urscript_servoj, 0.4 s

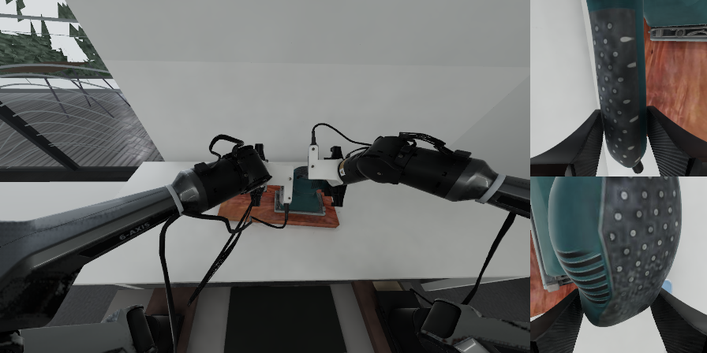R joints 34 86 -65 -21 48 -44, 338 -149 180, 53 1 -85, 85 -7 53, 61. L joints -46 91 -73 32 47 30, 348 62 190, 65 -7 -76, -76 5 -65, 37. Camera 32 55 526, 68 -3 -73, -2 -100 2
servoj([0.5897, 1.5090, -1.1387, -0.3609, 0.8411, -0.7667]) # right
rq_move(86) # right
servoj([-0.7957, 1.5937, -1.2803, 0.5624, 0.8228, 0.5257]) # left
rq_move(152) # left

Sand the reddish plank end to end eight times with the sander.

servoj([0.4172, 1.4253, -1.0395, -0.2395, 0.7497, -0.9859]) # right
rq_move(188) # right
servoj([-0.8987, 1.7319, -1.4651, 0.6446, 0.9943, 0.3807]) # left
rq_move(255) # left
